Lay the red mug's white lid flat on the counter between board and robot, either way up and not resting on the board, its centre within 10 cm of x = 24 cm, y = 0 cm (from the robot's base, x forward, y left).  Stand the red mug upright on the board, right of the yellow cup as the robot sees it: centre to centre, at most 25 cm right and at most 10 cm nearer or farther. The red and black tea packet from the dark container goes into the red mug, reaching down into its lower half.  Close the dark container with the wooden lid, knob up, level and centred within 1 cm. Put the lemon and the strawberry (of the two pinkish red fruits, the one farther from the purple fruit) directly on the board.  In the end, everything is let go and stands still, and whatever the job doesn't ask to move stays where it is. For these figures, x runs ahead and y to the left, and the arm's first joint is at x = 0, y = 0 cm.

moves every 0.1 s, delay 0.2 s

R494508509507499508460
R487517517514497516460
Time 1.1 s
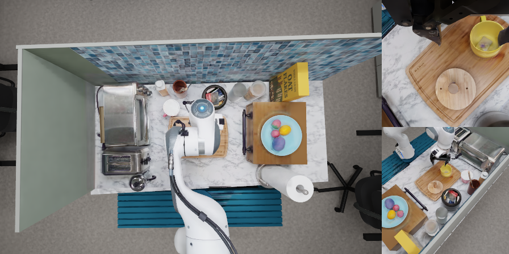C588 R511705246504598478571482432088e510600147

R480527526521496525460
R479532527526495531464
R478533527529494533473
R478533528531494534482
R477534529531494533491
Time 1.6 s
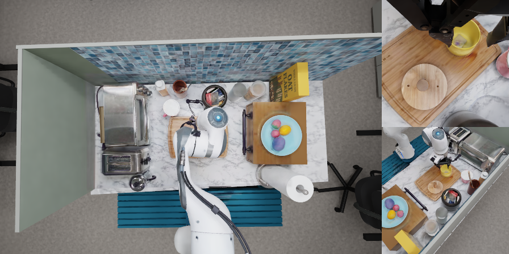C588 R502715258474597501574520436049e512600147

R478535531530495531500
R487528525523496521500
R487531531523496521500
R481532537526496524500
R472535544528495528500
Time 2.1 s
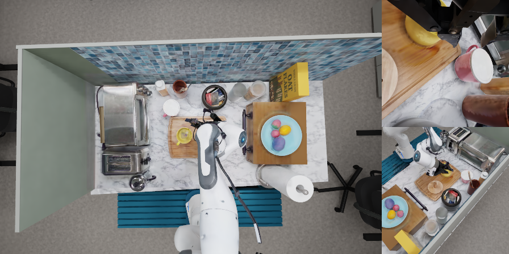C588 R494727267439575527560565454040e515604155

R471541548528495530500
R472541546521496522500
R473539543516497515500
R480524533510499508500
R486507524507499505500
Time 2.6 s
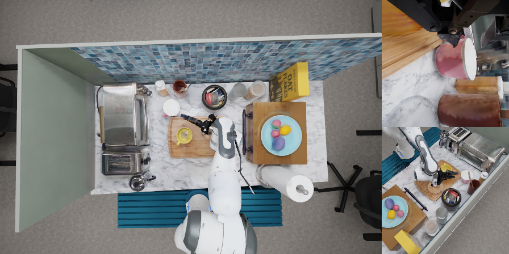C588 R483742278419543540537590477040e520616174

R495495517505500503500
R500489512504501502500
R502489508503501502500
R501491506503501502500
R501493503502501502500
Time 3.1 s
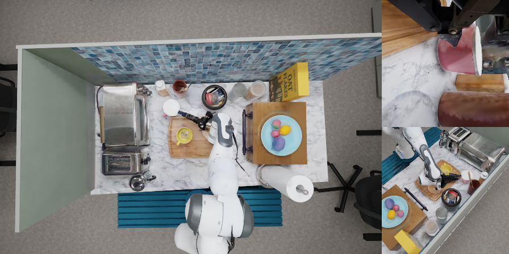C588 R479746283418540541535592481040e522623181

R501496501
R500498500
hold
hold
R499501498
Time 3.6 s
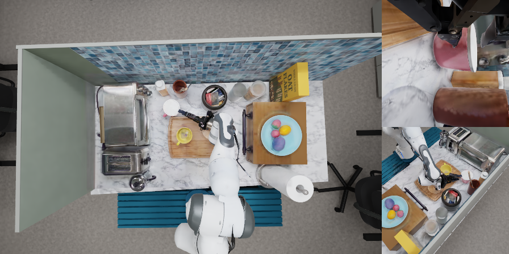C588 R480744284417537542533593483040e522623181

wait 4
R493505502
R486508506
R482511508
R482515510
R488515510
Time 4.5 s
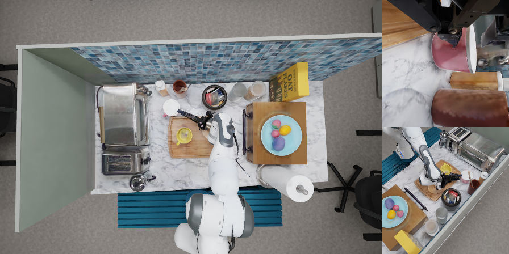C588 R476744284417536542532593483040e522623182

R493513511
R498510510500500497460
R500508510500500497460
R500505509500500497462
R499503509499500497472
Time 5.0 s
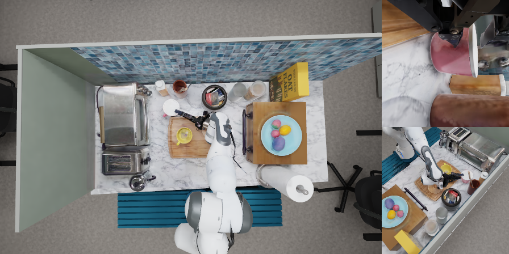C588 R473746284416535542531594483028e521625183

R499502507499500497480
R499504502498500497490
R499504500498500497493
R499502500498500497493
R500493500498500497493
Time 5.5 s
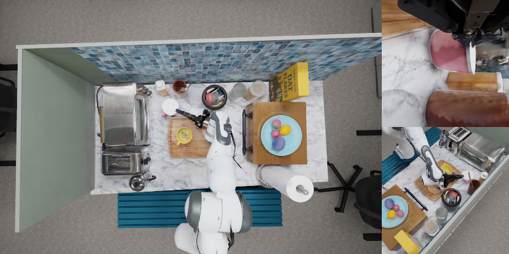C588 R473744286416535542531594485007e521624183

R502484499498500497493
R503476498498500497493
R504469496497500498493
R503476494496500498493
R503485491496500498493
R502495489495499498493
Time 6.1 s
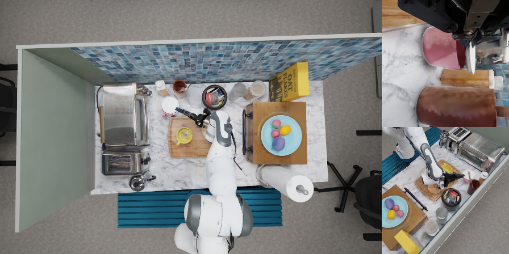C588 R474737289417534544531594487007e521622181

R502501488495499498493
R502503489495499498493
R502502490495499498493
R502500493496499498493
R501498496498499498493
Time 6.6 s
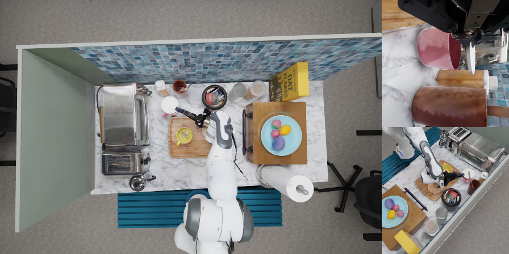C588 R474736287417535543532594485007e520620179

R500498498
hold
R499501499
R499502500
R500502500
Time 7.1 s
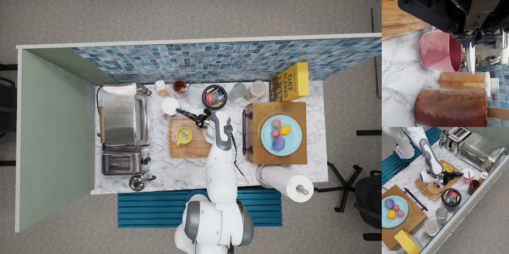C588 R474735286417538542534593483007e520619178

hold
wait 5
R507492483500499500493
R515484465500497499493
R523474441500494499493
R529463424500492499493
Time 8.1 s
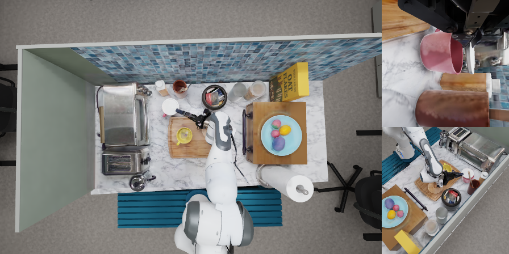C588 R476736283417539540535592482007e520617175

R532459413501491500493
R532460407501491500493
R530468404501491500493
R528475403501490500493
R527486404502489500493
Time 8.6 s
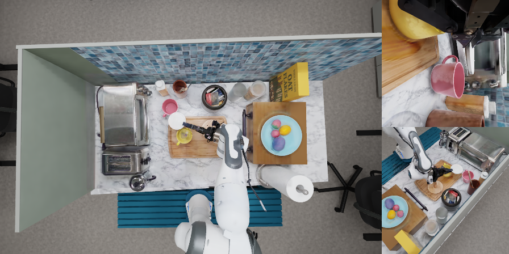C588 R489728256415544530541590484007e522608161

R527494407502488500493
R526504410503488500493
R526511413503487500493
R526519417503487500493
R526525420503487500493
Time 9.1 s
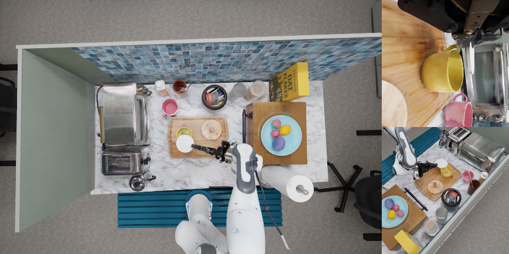C588 R502731222413547517546588489007e525602149

R525531423502487500493
R525537426502487500493
R522544435502489501493
R520550445502490501493
R514550464502493501493
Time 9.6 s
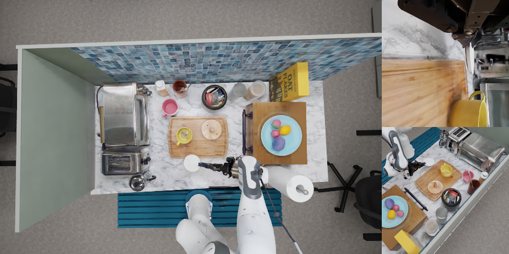C588 R513743192414550503550586496007e531604150

R509547479502495501493
R506537492502496501493
R506529501503498501493
R505518508503499501493
R504510511504500501493
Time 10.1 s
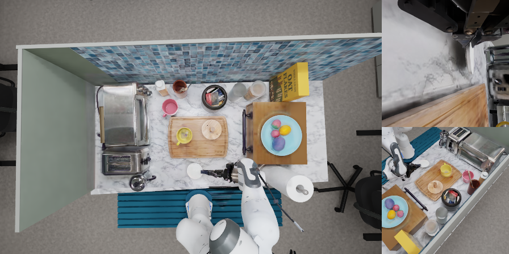C588 R515759180414551496551586498007e538610159

R503506511504501501493
R503506511504501500493
R503506510503502500514
R503506510503502500511
R503506510503502500510
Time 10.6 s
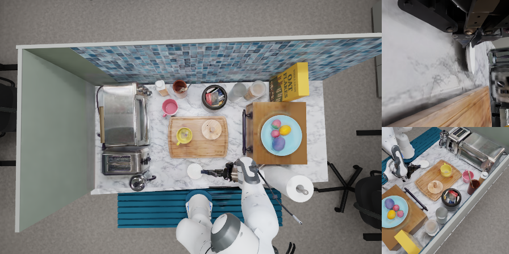C588 R516760180414550495550586500007e539613162

R501503506
R500500503
R499498501
R499497501
R499496500
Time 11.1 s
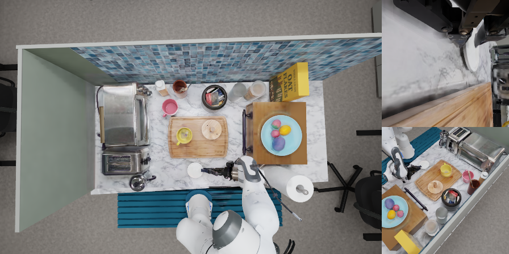C588 R517762182414550498550586501018e540614163

R499496500
R499496500
R499496500
R499496500
R499496500
R499497500
R498497500
R498497499
R498498498
R498498498
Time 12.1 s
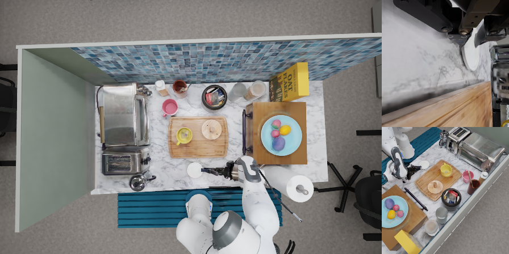C588 R517762183414551498551586501018e540614163

R498499498
R499499498
hold
hold
hold
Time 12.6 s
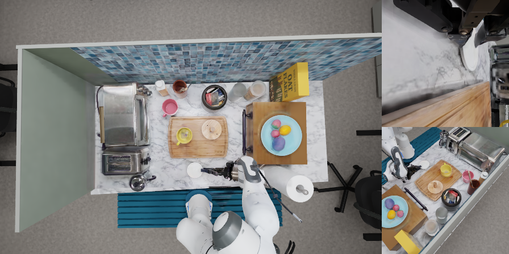C588 R516761183413550499550587501018e539612161

hold
R507492500
R514484500
R515465506501497499500
R514448513504494498500
R514443535511486495540
R513445554516480492540
R512452568520474489540
R510459575521471488540
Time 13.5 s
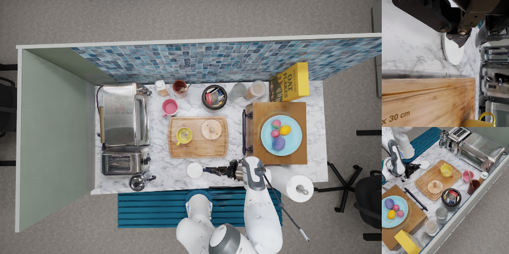C588 R520745191414552497551585514029e535607155

R510465577522469489532
R512470577523468490523
R515476579524467490515
R517480580524467491506
R518486583524467491500
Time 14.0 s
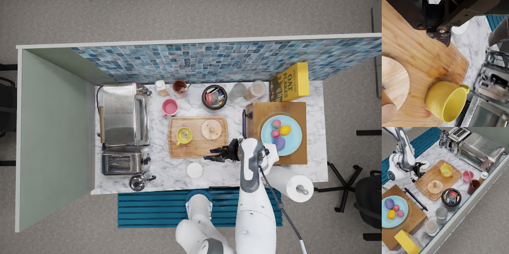C588 R522728220426566488551567555070e527604153

R517491586523467491500
R517497589523467491500
R516501591522467491500
R516505594521468492500
R516509596520470492500
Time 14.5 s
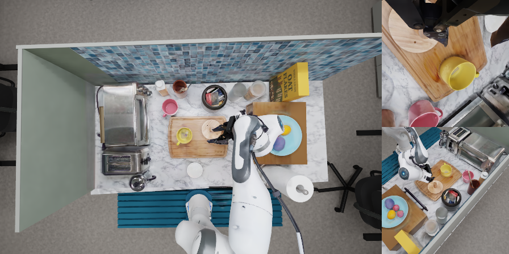C588 R526718250440579487532538587070e526608161

R516513598519471493500
R516517599518472493500
R515522599517474493500
R514526598515475494500
R511537581512480495500
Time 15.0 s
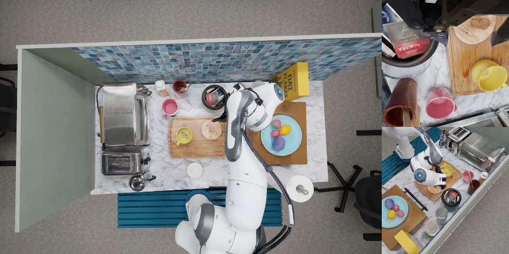C588 R531715282453588493506512599070e529621177

R508547565509483496500
R506547543505488498500
R502542526503491499500
R500534515501493499500
R499527509501494499500
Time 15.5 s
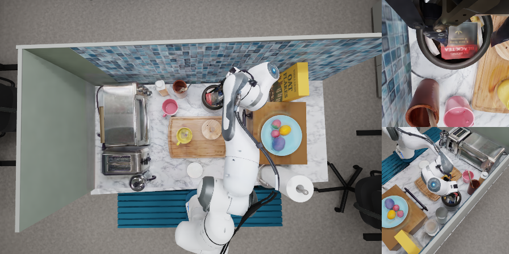C588 R534724302457590496492501600070e532639191

R498521507501495499500
R497518505501495500500
R496517505501495500500
R496518505501495500500
R496518504500495500500
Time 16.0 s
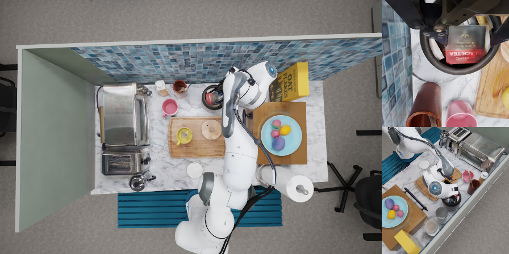C588 R534726303458591496491500600070e532644193

R496518504500495500500
R497517504500496500500
R498513503
R499506502
hold
R500496499
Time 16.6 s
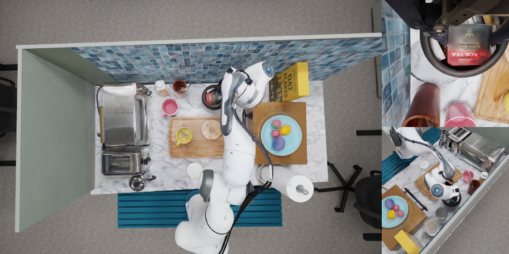C588 R533731304458590494487500599070e532647195

R500495499
R500497498
R500499497
R500500497
R500500497
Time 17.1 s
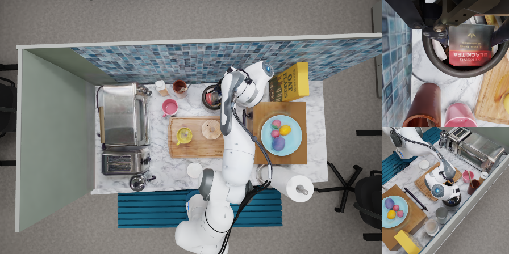C588 R534730305458591495487500599070e532648195

R499500497
R499500497
R499500497
R500500497
R500499498
R500498499
R500500501
R499502503
R499503503500500500514
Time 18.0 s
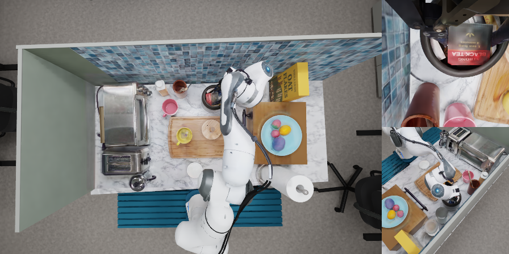C588 R533730304458590494487500599070e532648195

R499503503500500500514
R499503503500500500512
R500503503
R500503503
R499503503
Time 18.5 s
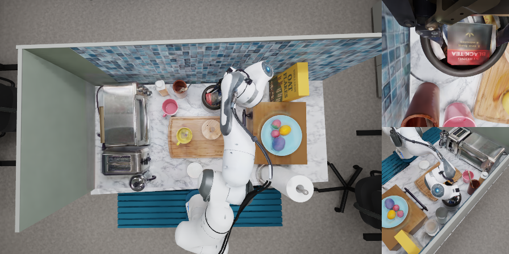C588 R533730304458590494487500599084e532648195

R499503503
R500502503
R500502504
R501500504
R501500503
R500502502
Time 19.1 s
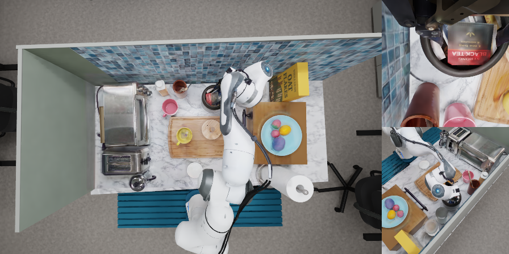C588 R533731304458590494487500599084e532649195

R500505501
R500507500
R500507500
R500505500
R500503501
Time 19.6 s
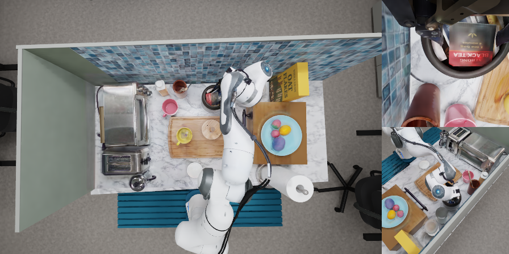C588 R533733305458590494486501599084e533650196

R500501502501501499487
R500500502501501499487
R500500502501501499489
hold
R500502500
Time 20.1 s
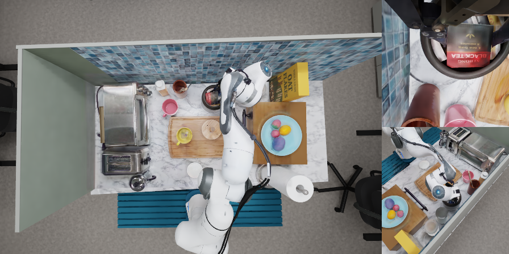C588 R533733305458590494486501599070e533651196

R500502500
hold
hold
hold
hold
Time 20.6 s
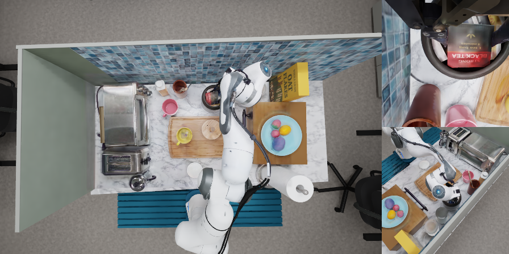C588 R533733305458591494487500599070e532650196

hold
R502501499
R504501499
R504497499
R504493499
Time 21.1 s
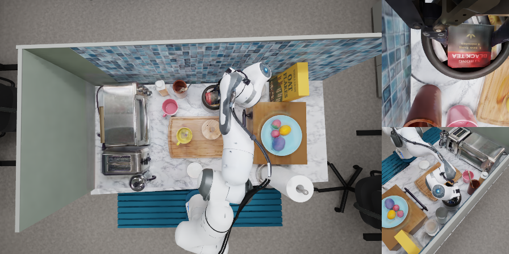C588 R533733305458591495488500599070e532648195

R503491499
R502489499
R502489497
R501490495
R501491495
R501492495
R502492497
R502492498
R502492498
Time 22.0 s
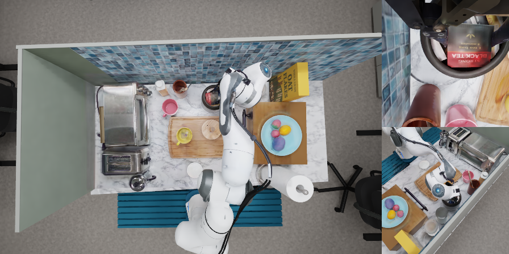C588 R533732304458591495488500599070e532647195

R502493498
R502493498
R502495498
R501497497
R500499497
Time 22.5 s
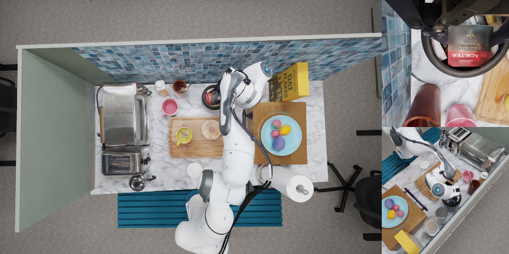C588 R533731305459591495488500599070e532647194

R499500497
R499500497
hold
hold
hold
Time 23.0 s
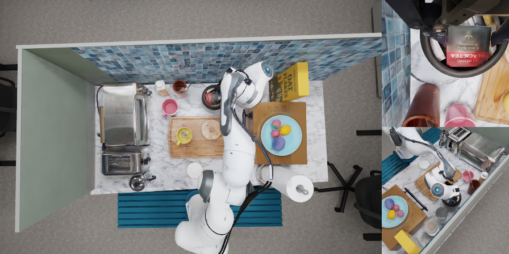C588 R534730304458591494488500599070e532647194

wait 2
R500502503
R501504504
R501504504500499500518
R501504504500499500518
R501504505501500500515
R502504506501500500506
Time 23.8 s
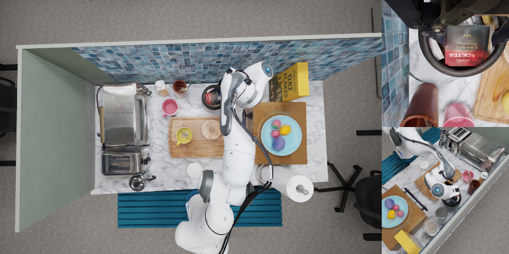C588 R533730303458591493487501599082e532647194

R502504506
R502504506
R501503505
R500502503
hold
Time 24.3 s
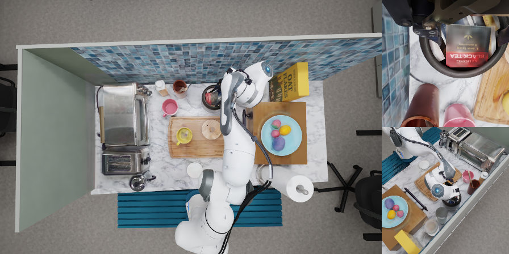C588 R534731304458591494487501599088e532648195

hold
R499498500
R499500498
R499503496
R499506495
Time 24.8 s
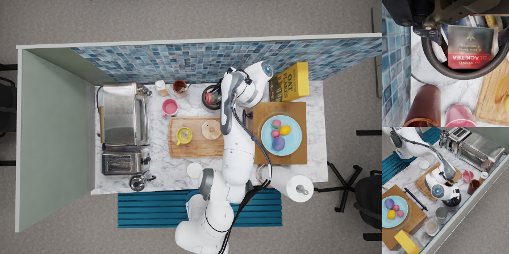C588 R534732305458591494487500599088e533649195

R499508493
R499509493
R500510494
R500507496
R501504498
R501502498
R501501499
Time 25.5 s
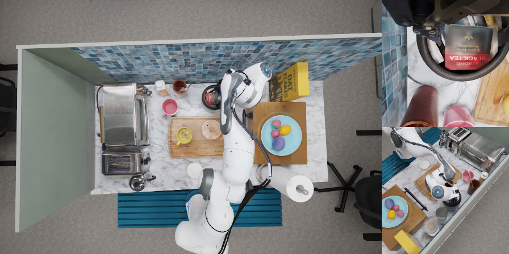C588 R534734303458590493487502599088e533649195

R501501499502500500480
R501501499502500500480
R500501496501500500482
R498504493499500500489
R497505492499500501489
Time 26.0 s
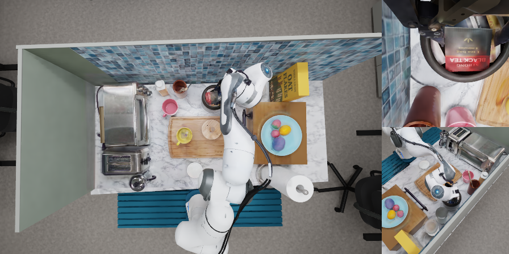C588 R535733305459591495487499599079e533648195

R497504494499500501489
R497503496
R497503497
R498503499
R499503500
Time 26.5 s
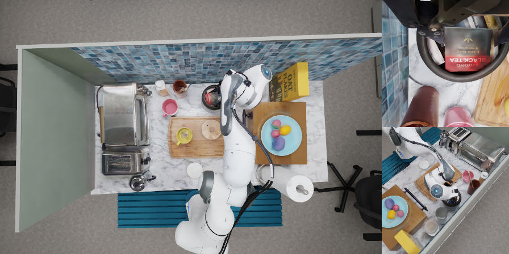C588 R534734303458591495487500599079e533646194

R499502500
R499502501
R499502501
R499502501
R499502501
R499502501
R499502501
R499502501
R499502501
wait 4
R503500503
R507498506
R508492507
R510486507
R509474506501500499490
R507462505
